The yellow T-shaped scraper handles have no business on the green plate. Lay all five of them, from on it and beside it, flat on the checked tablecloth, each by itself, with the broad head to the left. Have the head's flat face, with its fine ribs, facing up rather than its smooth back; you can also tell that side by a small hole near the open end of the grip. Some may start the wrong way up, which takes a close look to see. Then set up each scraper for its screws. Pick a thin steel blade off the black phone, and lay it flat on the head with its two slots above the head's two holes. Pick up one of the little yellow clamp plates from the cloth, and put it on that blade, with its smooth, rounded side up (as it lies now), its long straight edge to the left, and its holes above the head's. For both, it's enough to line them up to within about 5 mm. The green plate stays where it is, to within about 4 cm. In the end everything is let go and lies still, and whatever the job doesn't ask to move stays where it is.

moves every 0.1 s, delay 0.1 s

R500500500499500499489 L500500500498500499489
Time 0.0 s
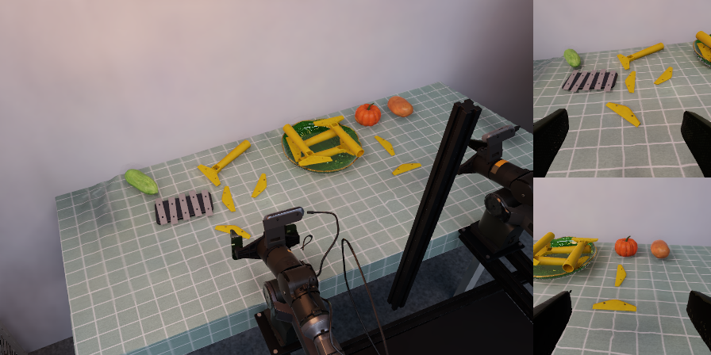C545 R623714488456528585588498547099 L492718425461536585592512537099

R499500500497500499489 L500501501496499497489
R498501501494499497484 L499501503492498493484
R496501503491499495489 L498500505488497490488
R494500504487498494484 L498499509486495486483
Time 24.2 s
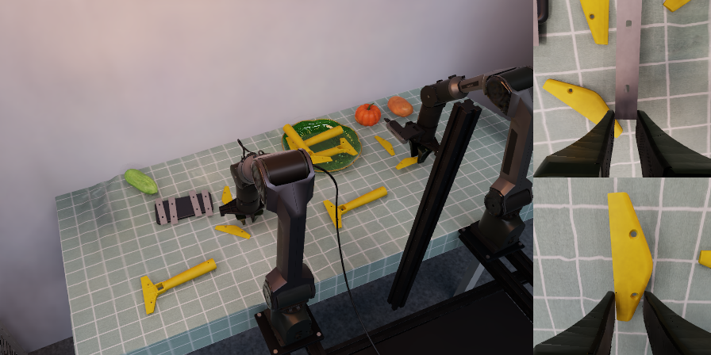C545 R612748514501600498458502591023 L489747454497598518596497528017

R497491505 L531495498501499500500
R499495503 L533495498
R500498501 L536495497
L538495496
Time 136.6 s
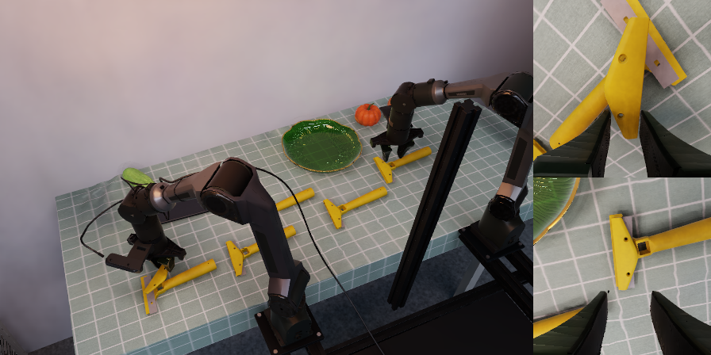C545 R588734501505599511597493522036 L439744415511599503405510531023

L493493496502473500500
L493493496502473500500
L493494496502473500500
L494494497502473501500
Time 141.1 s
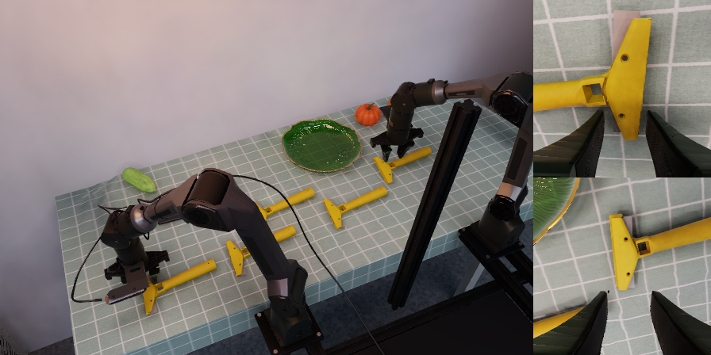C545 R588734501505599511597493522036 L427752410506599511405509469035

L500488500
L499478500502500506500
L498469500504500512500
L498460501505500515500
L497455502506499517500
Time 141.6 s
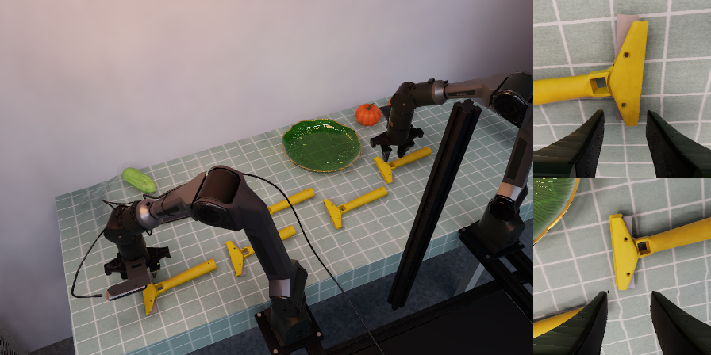C545 R588734501505599511597493522036 L428744410497599514405501469035

L497462502505499514500
L497472502504500511500
L498485501502500506500
L499492501502500503500
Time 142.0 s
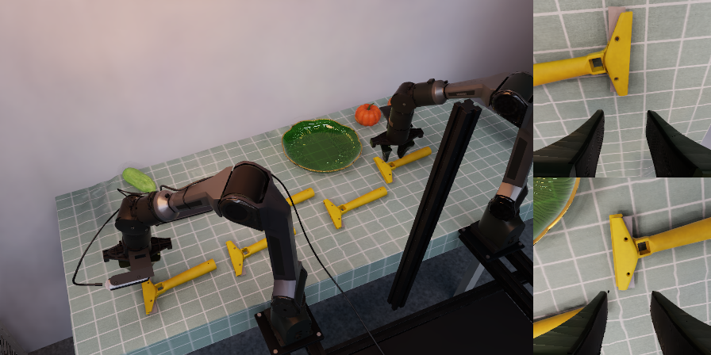C545 R588734501505599511597493522036 L427734410484597518405490469035

L499496501
L499496501
L499496502
L499496502
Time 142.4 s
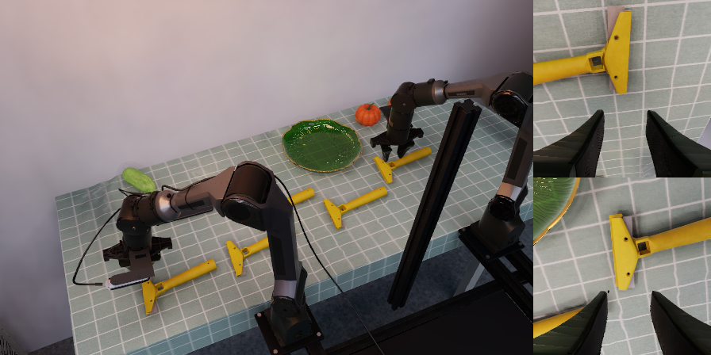C545 R588734501505599511597493522036 L427734410484597518405490469035

L499497501
L499498501
hold
hold
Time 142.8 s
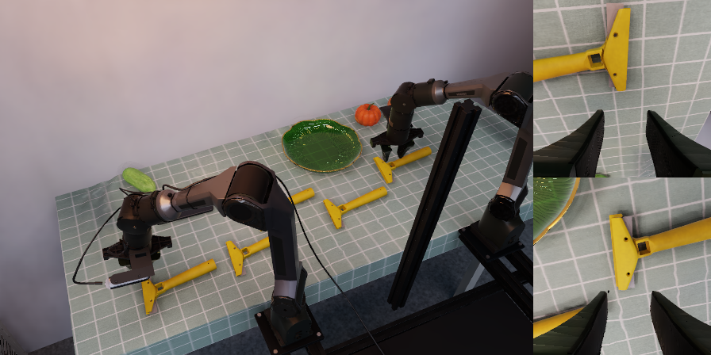C545 R588734501505599511597493522036 L427733410483597519406490469035

hold
R501503496499499500495
R502506491498499501495
R502509486497498501492
R502510483497497502492
R500510485497497502492
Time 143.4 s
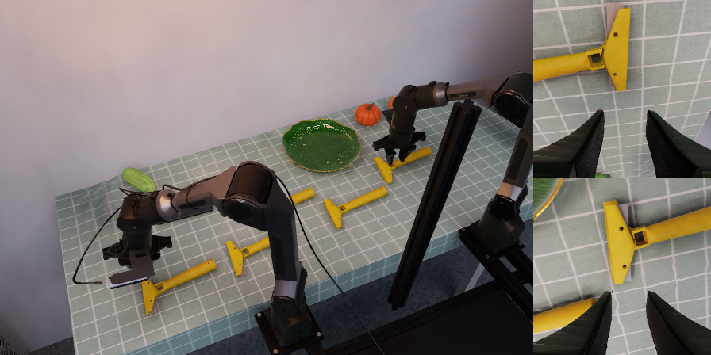C545 R591737498506600507597493522025 L427733410483597519406490469035

R499510486497497502492
R498507491498498502492
R498507491498497502492
R498506492498497502493
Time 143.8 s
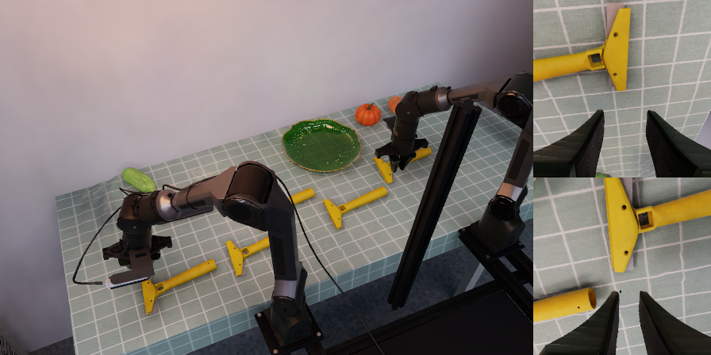C545 R592739494505600505597494524015 L427733410483597519406490469035

R498506493498498502495
R498506494498498502495
R498506494498498502495
R498506495498498502500
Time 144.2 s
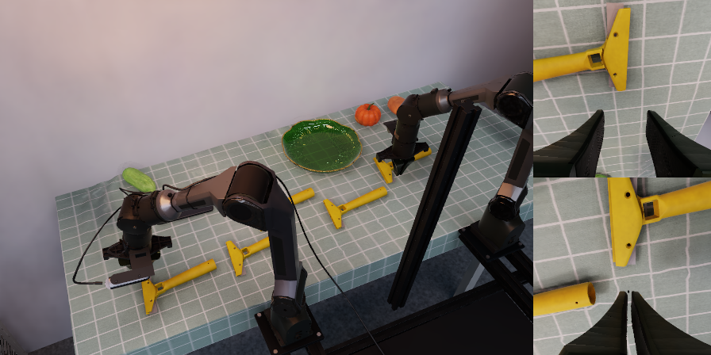C545 R592741492504600502596495526002 L427733410483597519406490469035

R498506495497498502500
R498507496497497502500
R498506497498498502500
R499505499
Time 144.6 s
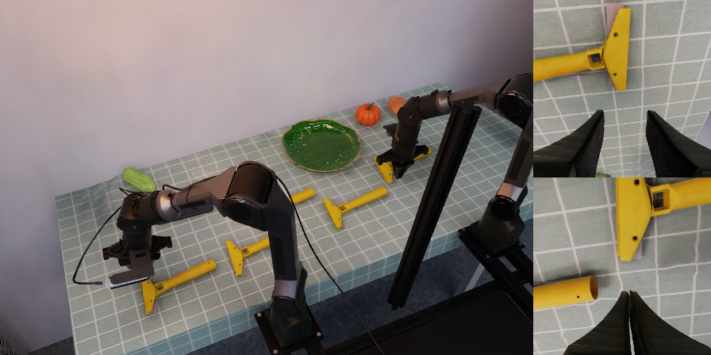C545 R591742490502600500596498529000 L427733410483597519406490469035

R499504501
R499503501
R499503501
R500503501
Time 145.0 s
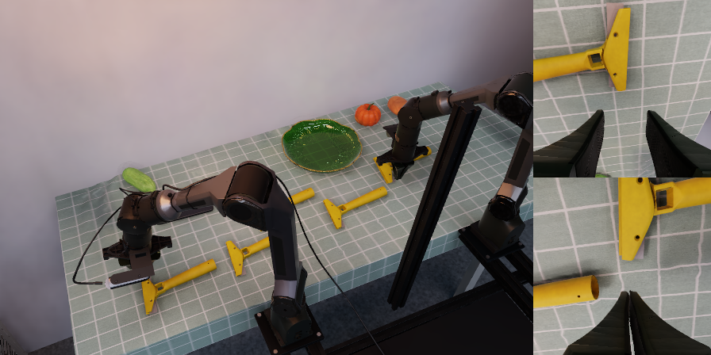C545 R591743490501600499596499530000 L427733410483597519406490469035

R500502500
hold
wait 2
R500506500
R499512500500501500500
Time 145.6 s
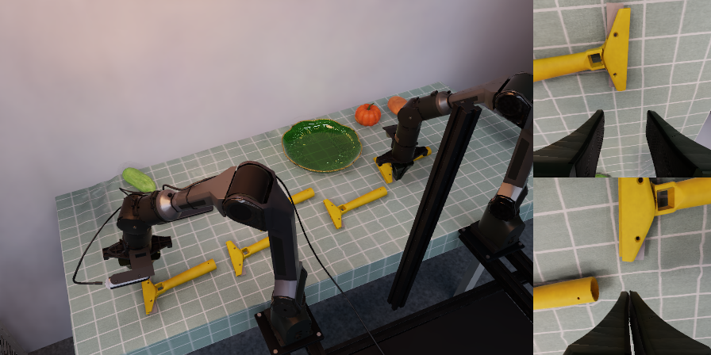C545 R591744490501600499596499529000 L427733410483597519406490469035

R499521500
R499528500500502500500
R499524500
R498518501
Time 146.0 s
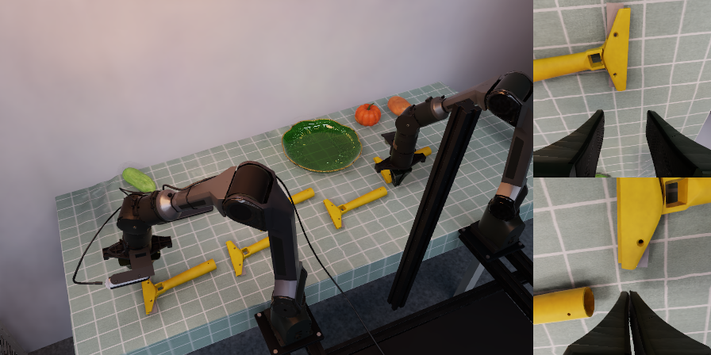C545 R592752490502600498596499529000 L427733410483597519406490469035

R498510501
R498506501
R499502502
R499500503
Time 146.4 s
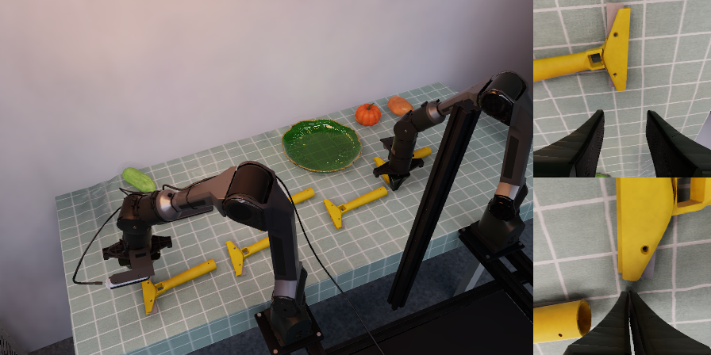C545 R591755490501600499596499529000 L427733410483597519406490469035

R498499504
R498499506
R497498507
R496497507
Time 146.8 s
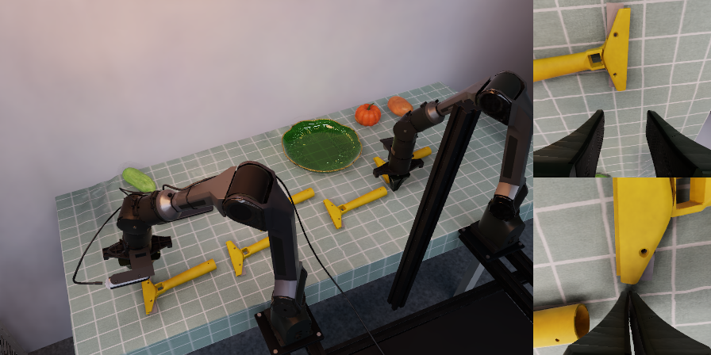C545 R591755491502600498596499528000 L427733410483597519406490469035

R496497506
R497497506
R497497505
R497497505
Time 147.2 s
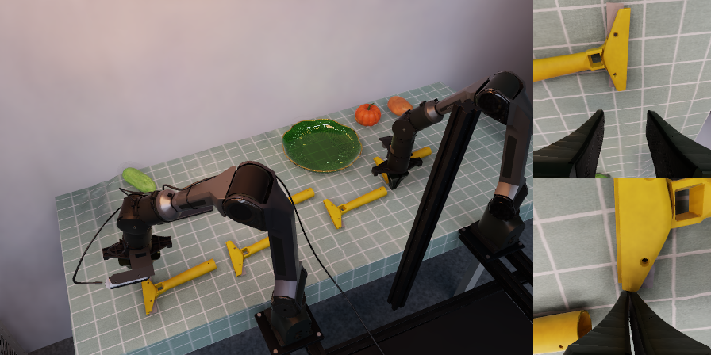C545 R591755492501600499596499527000 L427733410483597519406490469035

R497497505
R498497504
R498497503
R498497503
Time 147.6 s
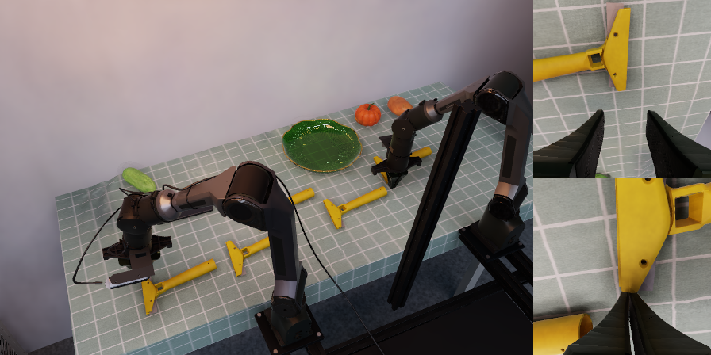C545 R590755493501600499596500528000 L427733410483597519406490469035

R499497502
R499497502
R500498500
R500499499
R501499497
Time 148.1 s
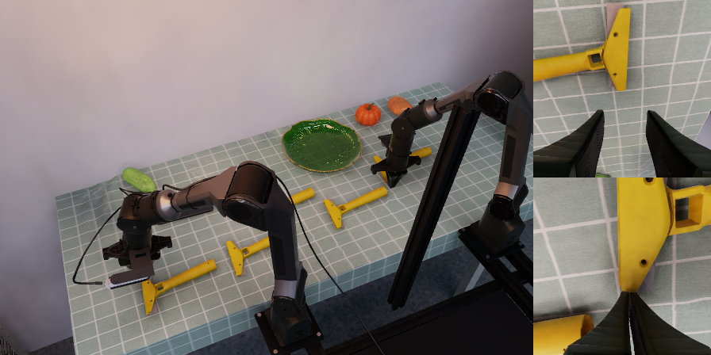C545 R590755493501600499596500528000 L427733410483597519406490469035

R501500495
R501494495
R501488496
R501471498500500500536
R500456501500500500536
R497449504500500500523
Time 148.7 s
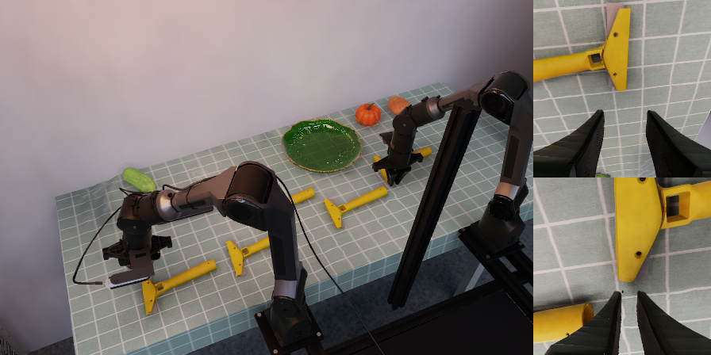C545 R590748493501600499596499528032 L427733410483597519406490469035

R497449506
R499464505
R500478504
R501490501
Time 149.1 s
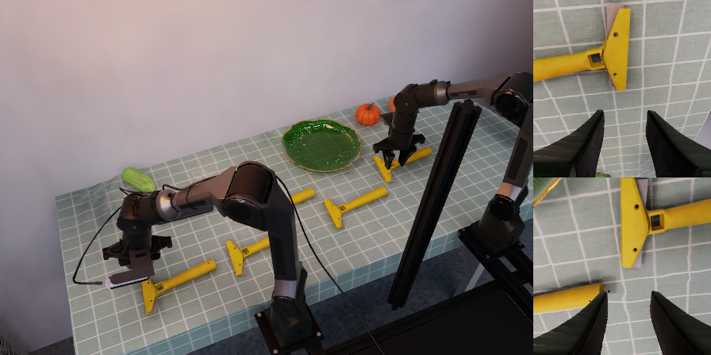C545 R589735496502600499596499528035 L427733410483597519406490469035

R500494500
R500496500
R499496500
R499496500
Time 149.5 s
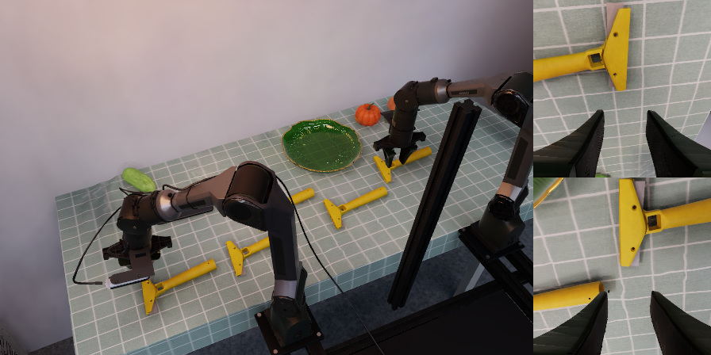C545 R589735496502600498596498528035 L427733410483597519406490469035

R499496500
R499497500
R500498500
hold
hold
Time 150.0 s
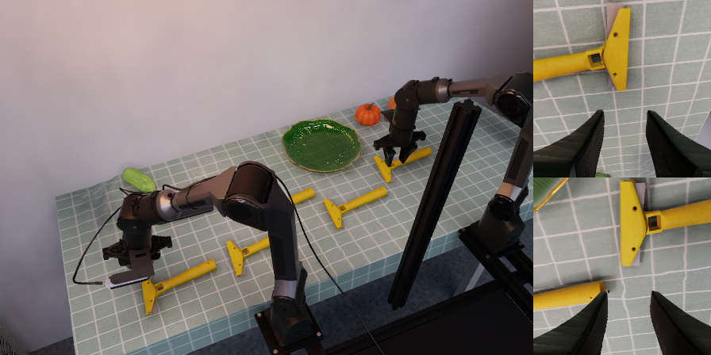C545 R589734496501600499596499528035 L427733410483597519406490469035

hold
hold
hold
hold
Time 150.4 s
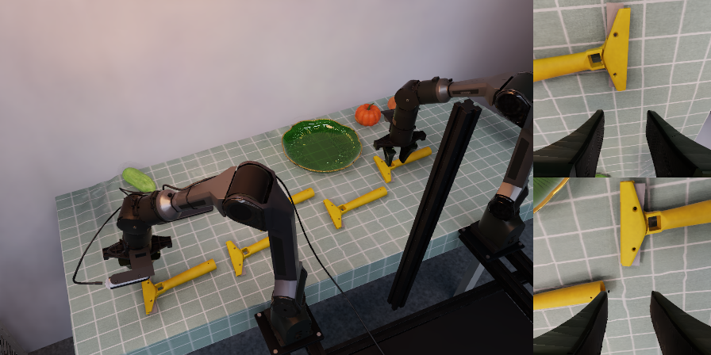C545 R589734496501600499596499528035 L427733410483597519406490469035

hold
hold
hold
hold
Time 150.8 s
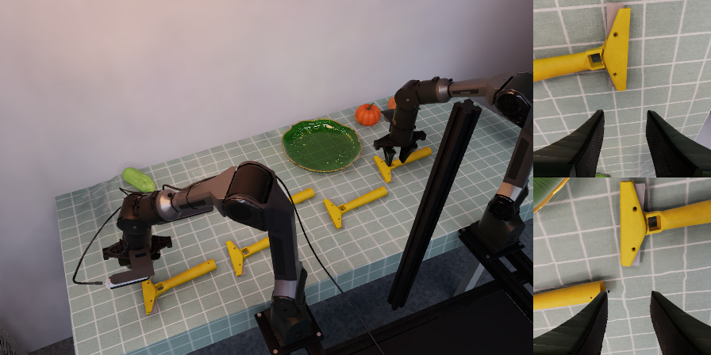C545 R589734496501600499596499528035 L427733410483597519406490469035

hold
hold
hold
hold
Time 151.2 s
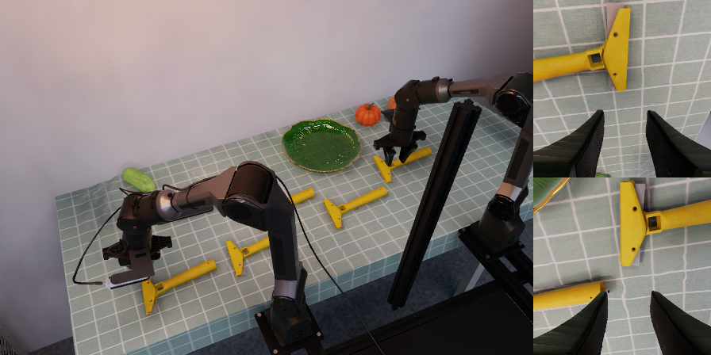C545 R589734496501600499596499528035 L427733410483597519406490469035

done
